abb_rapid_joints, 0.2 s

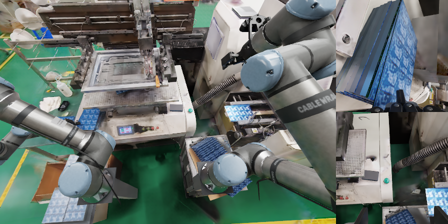R joints -71 -54 -111 -78 82 15, 374 -354 629, 46 2 -89, 3 -100 0, 88. L joints -19 -135 -108 -76 47 63, 427 575 122, 47 -75 -47, 20 -42 88, 0. Camera -92 -32 998, 55 -6 -83, -7 -100 2
T_ROB_R: MoveAbsJ [-70.9,-54.0,-111.3,-78.3,82.3,15.3], vmax, fine, tool0;
T_ROB_R: g_MoveTo 87.6;
T_ROB_L: MoveAbsJ [-18.9,-135.4,-108.0,-76.5,46.8,62.9], vmax, fine, tool0;
T_ROB_L: g_MoveTo 0.0;

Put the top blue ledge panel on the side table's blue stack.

T_ROB_L: MoveAbsJ [-6.5,-130.6,-126.0,-69.1,37.3,61.7], vmax, fine, tool0;
